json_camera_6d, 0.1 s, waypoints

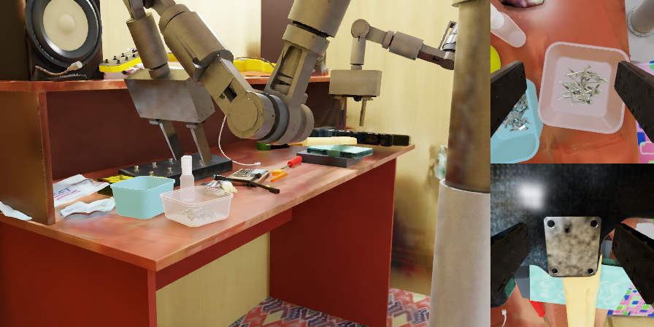R 361 -142 1626, -8 99 8, 84 11 -53, 63. L -106 -18 942, 26 82 50, 78 12 -61, 69. Camera 285, 0 -98 -19
{"right": {"position": [0.361, -0.142, 1.626], "rotation": [0.535, -0.030, 0.844, 0.841, 0.109, -0.530], "gripper": 0.063}, "left": {"position": [-0.106, -0.018, 0.942], "rotation": [0.566, -0.553, 0.611, 0.781, 0.121, -0.613], "gripper": 0.069}}

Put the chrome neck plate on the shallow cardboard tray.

{"right": {"position": [0.360, -0.130, 1.626], "rotation": [0.528, -0.026, 0.849, 0.844, 0.119, -0.522], "gripper": 0.064}, "left": {"position": [-0.106, -0.018, 0.942], "rotation": [0.562, -0.560, 0.609, 0.782, 0.119, -0.612], "gripper": 0.068}}
